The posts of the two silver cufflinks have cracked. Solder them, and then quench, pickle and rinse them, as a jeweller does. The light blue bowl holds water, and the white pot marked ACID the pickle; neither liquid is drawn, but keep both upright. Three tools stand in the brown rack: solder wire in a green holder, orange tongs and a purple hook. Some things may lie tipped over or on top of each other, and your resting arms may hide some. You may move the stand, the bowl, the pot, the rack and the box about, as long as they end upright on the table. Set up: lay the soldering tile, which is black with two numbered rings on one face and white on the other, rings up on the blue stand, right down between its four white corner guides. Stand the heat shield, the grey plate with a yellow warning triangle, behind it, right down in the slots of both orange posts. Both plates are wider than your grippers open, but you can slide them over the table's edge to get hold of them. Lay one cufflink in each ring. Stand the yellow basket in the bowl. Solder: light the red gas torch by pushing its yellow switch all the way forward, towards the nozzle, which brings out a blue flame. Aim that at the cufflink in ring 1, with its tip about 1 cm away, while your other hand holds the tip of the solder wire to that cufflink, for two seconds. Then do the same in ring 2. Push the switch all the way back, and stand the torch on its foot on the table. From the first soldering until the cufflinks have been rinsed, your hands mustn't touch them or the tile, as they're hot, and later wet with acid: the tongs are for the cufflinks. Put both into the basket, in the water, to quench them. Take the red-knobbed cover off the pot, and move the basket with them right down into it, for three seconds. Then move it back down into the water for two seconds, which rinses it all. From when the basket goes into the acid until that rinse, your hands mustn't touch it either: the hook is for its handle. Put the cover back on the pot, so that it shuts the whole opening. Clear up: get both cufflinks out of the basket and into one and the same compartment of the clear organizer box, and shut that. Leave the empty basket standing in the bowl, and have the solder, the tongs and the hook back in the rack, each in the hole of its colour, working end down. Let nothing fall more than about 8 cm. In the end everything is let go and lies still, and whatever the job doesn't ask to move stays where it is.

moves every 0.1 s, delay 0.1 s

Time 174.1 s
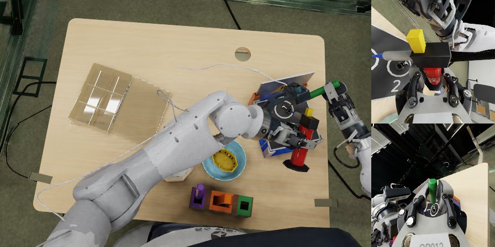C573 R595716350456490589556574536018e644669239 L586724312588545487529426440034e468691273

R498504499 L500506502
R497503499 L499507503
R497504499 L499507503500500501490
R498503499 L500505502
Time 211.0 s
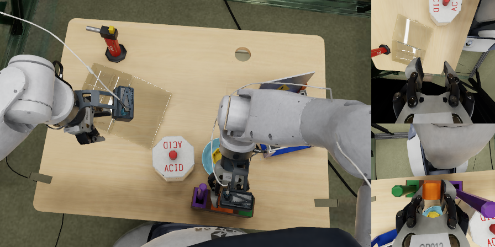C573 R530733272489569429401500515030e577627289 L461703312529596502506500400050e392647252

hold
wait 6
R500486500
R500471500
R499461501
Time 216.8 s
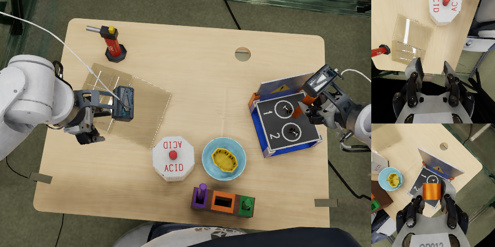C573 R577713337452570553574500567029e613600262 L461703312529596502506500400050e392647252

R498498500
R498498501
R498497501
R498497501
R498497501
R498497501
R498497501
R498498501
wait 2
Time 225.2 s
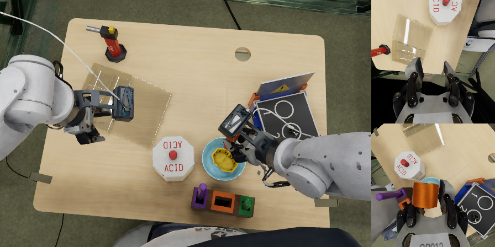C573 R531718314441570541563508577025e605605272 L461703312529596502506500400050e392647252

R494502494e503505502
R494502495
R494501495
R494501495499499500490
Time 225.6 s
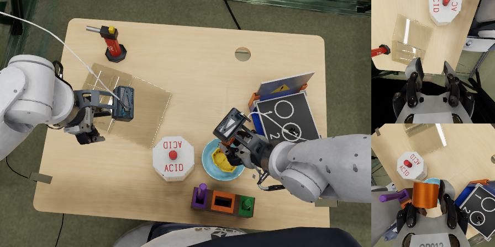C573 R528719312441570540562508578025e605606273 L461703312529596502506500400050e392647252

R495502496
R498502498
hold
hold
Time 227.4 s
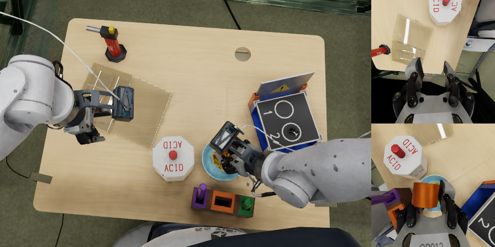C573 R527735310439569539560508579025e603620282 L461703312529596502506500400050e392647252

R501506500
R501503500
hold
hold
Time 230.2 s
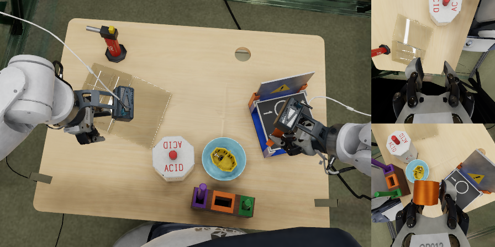C573 R560716318434569531549507587032e625607258 L461703312529596502506500400050e392647252

R520501508500500500500
R515501505
R516501505500498500500e509508496
R516502504e510509496
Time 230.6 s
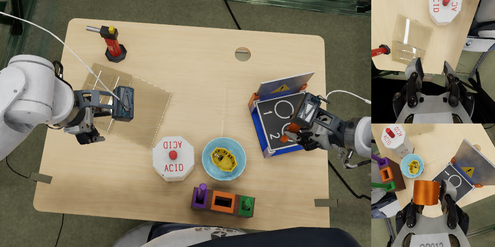C573 R568716320434569529547508588032e627609257 L461703312529596502506500400050e392647252

R512502504
R509502503500499501500
R508502502
R508502502
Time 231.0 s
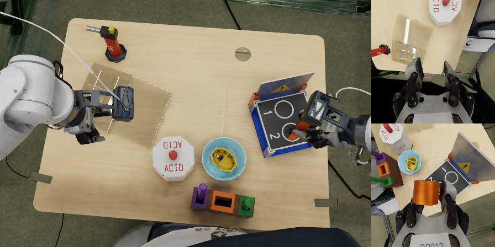C573 R573717322433569528546508589032e630611256 L461703312529596502506500400050e392647252

R507502501
R507502502
R506501502500499500500
R504501501
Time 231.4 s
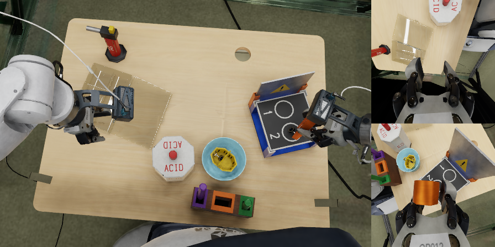C573 R576717322433569528545508589032e631612256 L461703312529596502506500400050e392647252

hold
hold
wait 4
R494502504501501501500
R489503507501503502500
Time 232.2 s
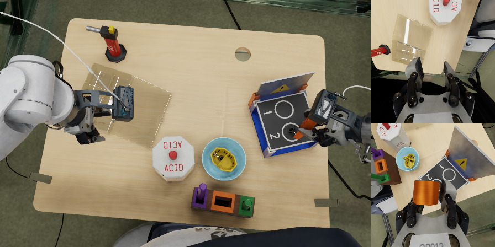C573 R576718323433569528545507589032e631613256 L461703312529596502506500400050e392647252

R488502506
R492505502
R496508500
R499508500
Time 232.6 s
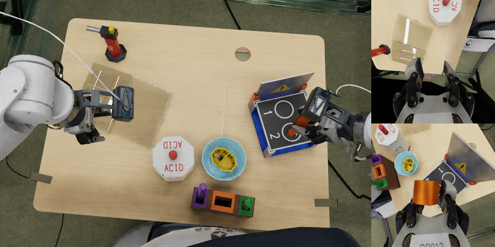C573 R573719325432567530547508588032e630614258 L461703312529596502506500400050e392647252

R499507501
R499505502
R499505501
R499505501
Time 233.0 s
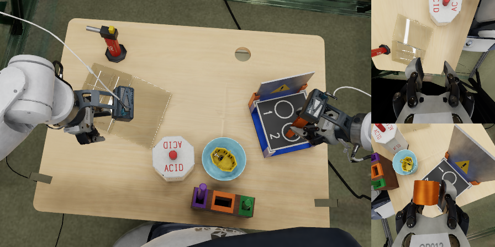C573 R573722325432567530547508588032e630616260 L461703312529596502506500400050e392647252

R499505500
R499502500
hold
R499500501500500500469
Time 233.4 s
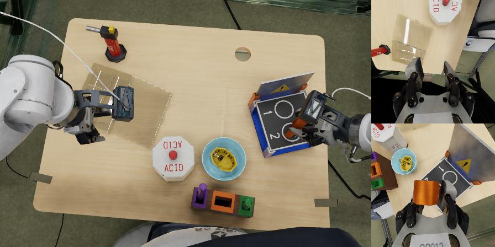C573 R573724325433567530547508588032e630617261 L461703312529596502506500400050e392647252

R499500501500500500469
R500500501501500500476
R500500500500500500476
R500500500500500500476
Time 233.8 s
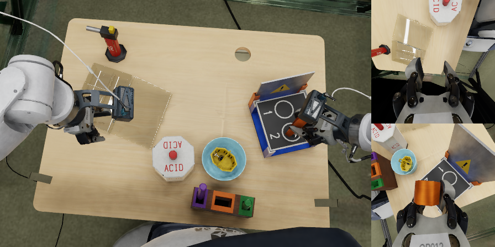C573 R572724325432567530547508588025e630616260 L461703312529596502506500400050e392647252

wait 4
R499484500
R498469499
R484474494501502500490
R472488488501504500490
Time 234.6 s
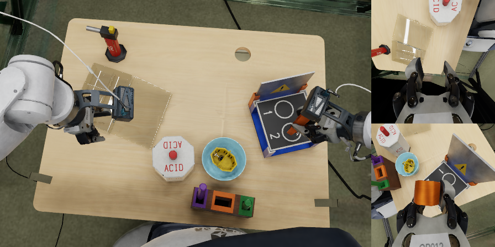C573 R571717325433567531548507587025e630613258 L461703312529596502506500400050e392647252

R470495483499503500490e501495495
R469498484499502500490e501499497
R466500484500503501490
R464503481500503501490
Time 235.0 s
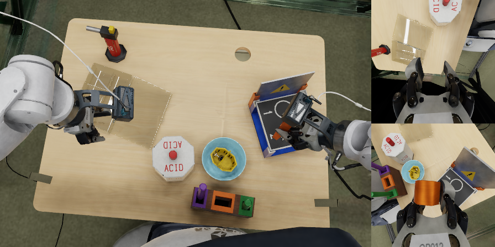C573 R560715320435567536554507584025e629610256 L461703312529596502506500400050e392647252

R477503485
R477503485499501501490
R472503486500503500490
R466504481499502500490
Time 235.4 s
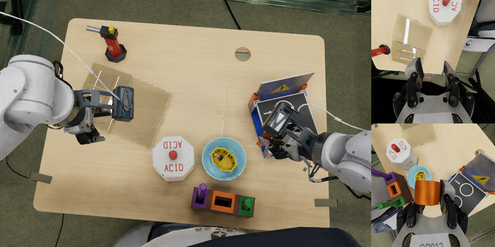C573 R550717315437567539558507581025e628611259 L461703312529596502506500400050e392647252

R476502486e498507508
R480502488499501501490e500508507
R482502491
R482502489499501501490
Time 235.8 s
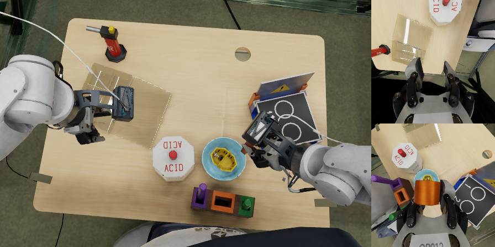C573 R541718311438567541560507579025e626613262 L461703312529596502506500400050e392647252

R486501491
R488501492
R490501494500500500490
R491501495
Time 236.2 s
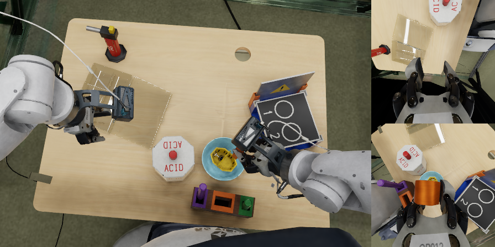C573 R537718308439567542562508578025e624615265 L461703312529596502506500400050e392647252

R492500494500501500490
R492500495
R492501494
R494501496
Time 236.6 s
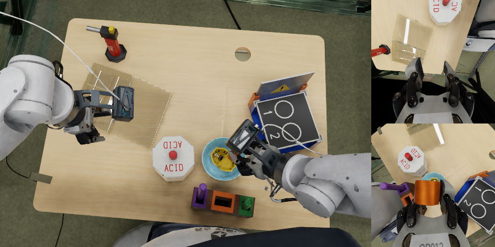C573 R534719307439567543563507577025e623616267 L461703312529596502506500400050e392647252

R496500497
R498500498e503503499
R499500498e503503499
hold
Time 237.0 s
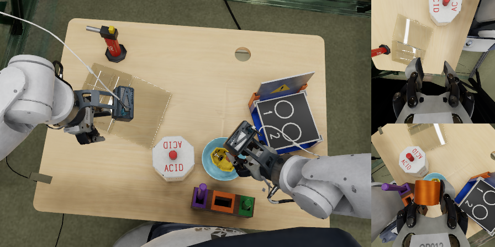C573 R533719306439567543563507578025e623617268 L461703312529596502506500400050e392647252

hold
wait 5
R499510498500501497490
R499521496500501493490
R498526495499500495490
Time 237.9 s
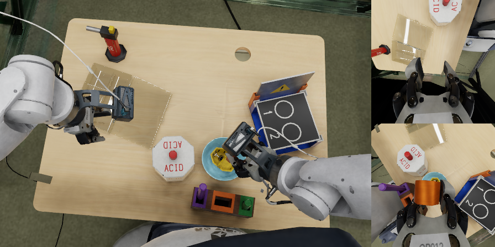C573 R533721306442569544564505577025e622618269 L461703312529596502506500400050e392647252

R498524498
R500519500
R500515500e500515506
R500513501e501514505
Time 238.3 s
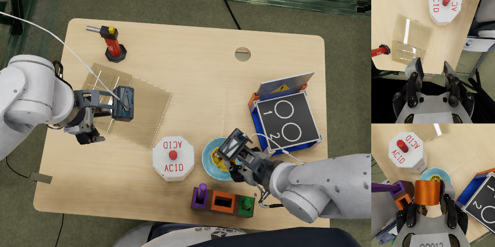C573 R532730305444571543564504577025e619623275 L461703312529596502506500400050e392647252

R500512501
R500509502
R499507501
R499507501
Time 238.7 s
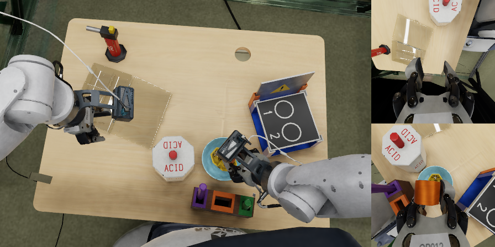C573 R532734305444571543564504577025e619627276 L461703312529596502506500400050e392647252

R500508500
R501509499
R501508499
R501505499
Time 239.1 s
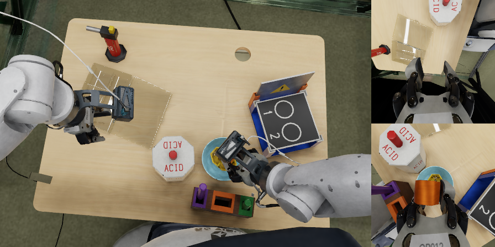C573 R532736306444570543564504577026e618629277 L461703312529596502506500400050e392647252

R501503499
R501503498
R501503498
R501503499
R501503499
R501503499
R501502498
R501502498
R501502499
R501502499
R501502499
R501502499
R501502499
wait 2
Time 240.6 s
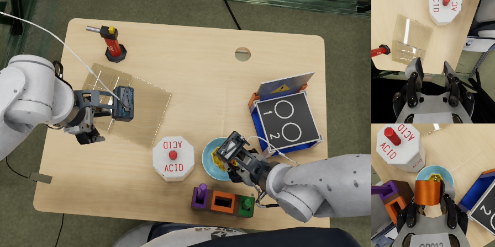C573 R532737305444571543564504577025e618630278 L461703312529596502506500400050e392647252

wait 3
R500500499500500500514
R500500499500500500505
hold
R499498501
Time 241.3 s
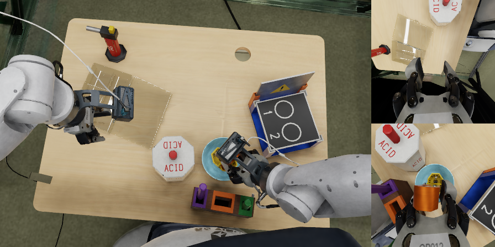C573 R533737305444571543564504577032e618630278 L461703312529596502506500400050e392647252

R499498501
R499498501
R499498501
R499482501
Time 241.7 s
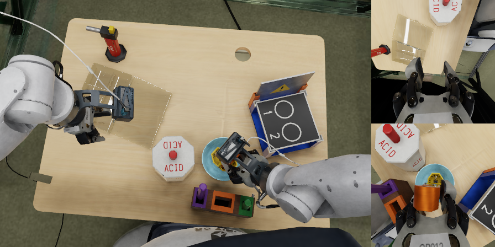C573 R533737305444571543564504577031e618629277 L461703312529596502506500400050e392647252

R500465501
R499452501502498501500
R499448501502496501500
R498467498501489501500e515480476
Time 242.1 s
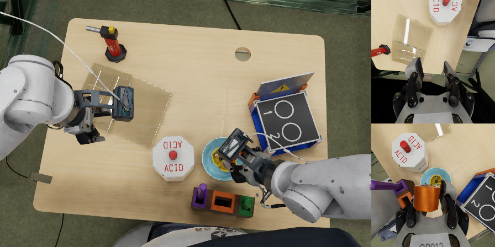C573 R532724304443572541562504578031e621621272 L461703312529596502506500400050e392647252

R498486496502483501500e511493486
R501497496501483500495
R502499496501483500495
R501499496501483500495
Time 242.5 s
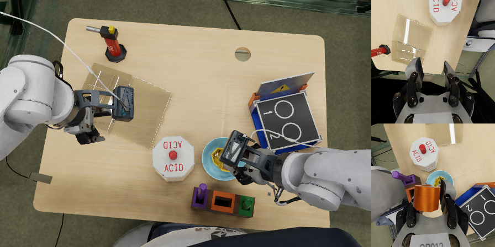C573 R531719300434570526541504591028e624615266 L461703312529596502506500400050e392647252

R501499495501483500500
R500499495501483500495
R500499495501483499500
R500500495501482500495e499505504
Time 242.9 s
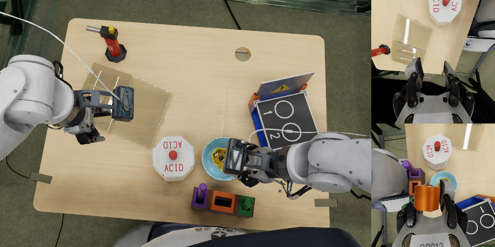C573 R531718296430571508515504599024e622614267 L461703312529596502506500400050e392647252

R499499494501482500500e500508505
R498499495500483501500
R497499495500482501500
R498500494500482500495
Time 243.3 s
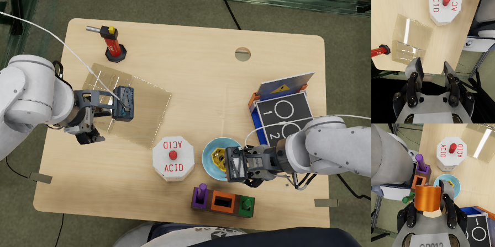C573 R530718291430571488487504599021e620616269 L461703312529596502506500400050e392647252

R498499494501482500495
R498499494501482501494
R498500493500483501500e493510510
R498500493500483500495
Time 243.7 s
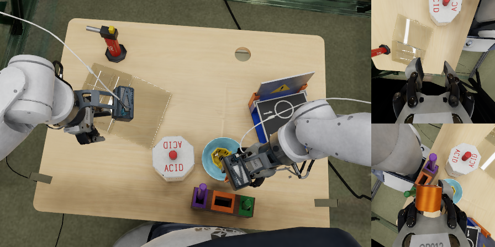C573 R530719287436571470460503592018e616618273 L461703312529596502506500400050e392647252

R497499493500482501495
R497499493500482501490
R497500493500482500490
R497499493500482500490e476499512
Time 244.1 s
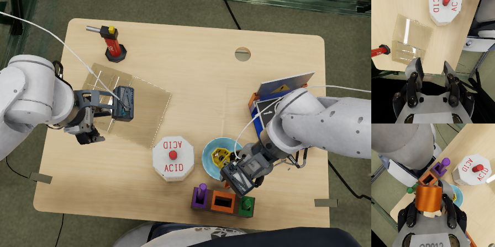C573 R530719283447571454437504578017e612621278 L461703312529596502506500400050e392647252

R496499493500482501490e472496511
R499500493500482500490
R499500493500482500490
R497500492500482500490
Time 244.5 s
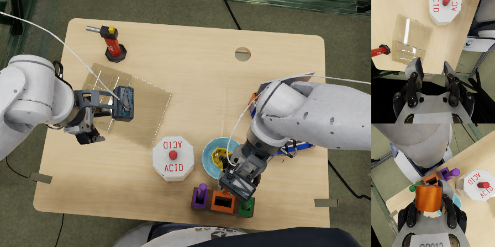C573 R530719279462571441418504557017e602621282 L461703312529596502506500400050e392647252

R497499492500482500490e466492507
R497499493500484501490e462487504
R501500496501486499490
R501500497501489499490
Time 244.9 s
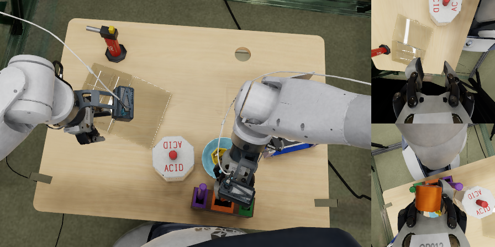C573 R530718275477570432406503535017e591619285 L461703312529596502506500400050e392647252

R499500497501488500490
R499499496500487501490e470492499
R498499495500488501490e469491498
R502500500501494499490
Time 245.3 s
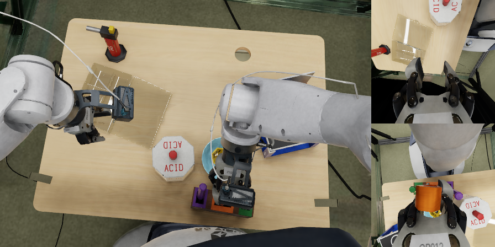C573 R529718272489570429402503517017e582618285 L461703312529596502506500400050e392647252

hold
R500500502
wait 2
R501506501502498500490
R502512501504496500490
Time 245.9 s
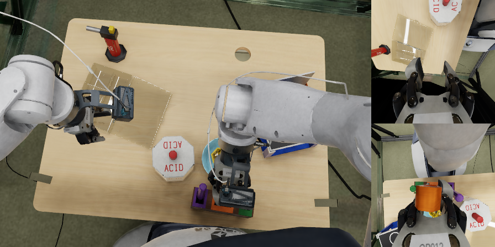C573 R530719273493571430401503514017e579617285 L461703312529596502506500400050e392647252

R501516499502498500490
R500517498
R500518499e491511504
R500516500e490509503
